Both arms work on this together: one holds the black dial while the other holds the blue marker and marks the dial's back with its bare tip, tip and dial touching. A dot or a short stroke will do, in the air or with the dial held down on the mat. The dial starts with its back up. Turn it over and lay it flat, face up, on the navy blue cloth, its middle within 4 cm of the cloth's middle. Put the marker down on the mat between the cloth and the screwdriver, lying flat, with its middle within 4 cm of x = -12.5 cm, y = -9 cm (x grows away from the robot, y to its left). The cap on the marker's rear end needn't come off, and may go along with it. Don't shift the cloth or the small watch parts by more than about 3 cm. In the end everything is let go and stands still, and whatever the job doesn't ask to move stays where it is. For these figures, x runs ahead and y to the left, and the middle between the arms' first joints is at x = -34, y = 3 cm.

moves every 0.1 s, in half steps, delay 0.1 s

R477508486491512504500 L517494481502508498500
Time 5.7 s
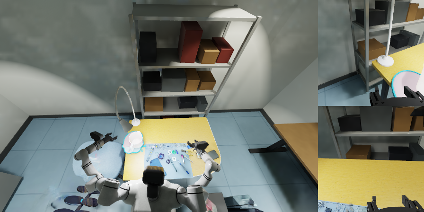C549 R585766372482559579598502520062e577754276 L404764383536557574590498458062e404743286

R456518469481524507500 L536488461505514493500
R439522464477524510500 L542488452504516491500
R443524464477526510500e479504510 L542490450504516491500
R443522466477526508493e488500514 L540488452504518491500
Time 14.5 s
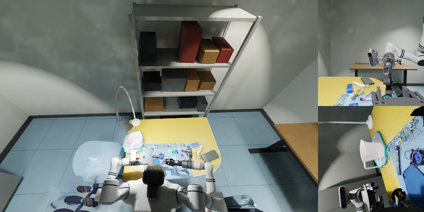C549 R519759324406530518527595482032e596744258 L510756324600504504505497400054e421755268

R495490497504494513504 L512496498e482494515
R494488499509492517500 L512496498501506496500e479492520
R500500500500500500504 L500500500500500500500
R500500500500500500500 L500500500500500500500
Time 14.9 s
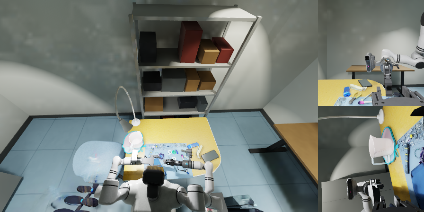C549 R518757324403520515518597487025e593746260 L513755324600502501502497400054e419754270

R502500500507498503504
R500500500500500502504
hold
R500498500500500500504
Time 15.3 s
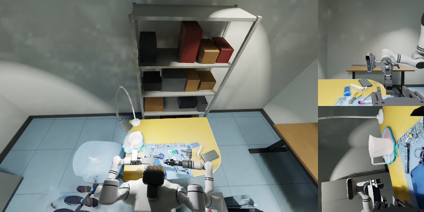C549 R518757323403520514518598489018e593746260 L513755324600503502502497400054e419754270

hold
R502500502500500500504
R502500502500500500504
hold
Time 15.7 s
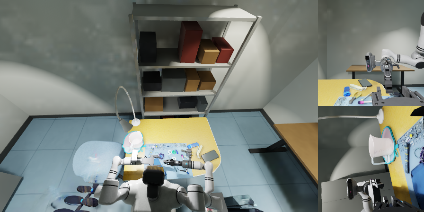C549 R518757324403520514518598488011e593746260 L513755324600503501501497400054e419754270

R500500500502500500504
hold
R500500500500500500504
R500500500500500500504
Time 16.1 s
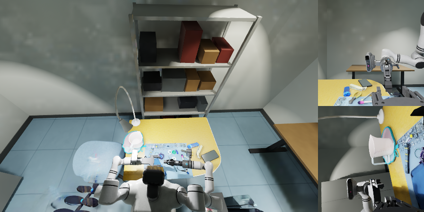C549 R519757324403520515518598489004e593746260 L513755324600502501501497400054e419754270

hold
R500500500500500500504
hold
hold
